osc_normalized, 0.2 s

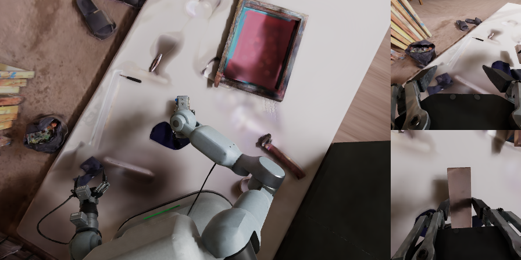R 413 -243 66, 24 -8 -97, -35 -94 -1, 51. L 296 207 234, 80 -12 -59, -15 -99 0, 101. Camera 236 -222 1321, 6 -3 -100, -37 -93 0

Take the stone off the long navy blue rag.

[0.051, -0.097, -0.012, -0.001, 0.007, 0.034, 0.80, 0.000, 0.000, 0.000, 0.000, 0.000, 0.000, -1.00]
